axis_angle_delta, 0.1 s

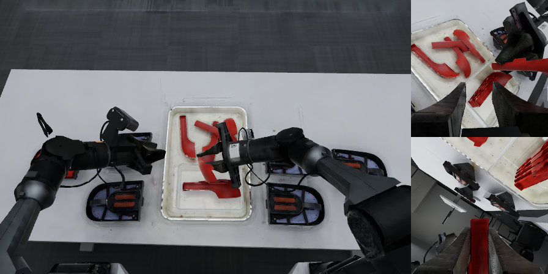R 272 12 162, 4 87 -49, -83 -24 -50, 21. L 277 127 210, 31 -71 -63, -67 -63 38, 32. Camera 1 -2 856, 43 1 -90, 0 -100 -2

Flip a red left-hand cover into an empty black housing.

right position: -1.5 -0.7 0.6; rotation: 0.30 0.89 -0.34 14.1; gripper: 0.0
left position: -1.6 -2.0 0.8; rotation: -0.20 -0.63 -0.75 11.9; gripper: 3.2
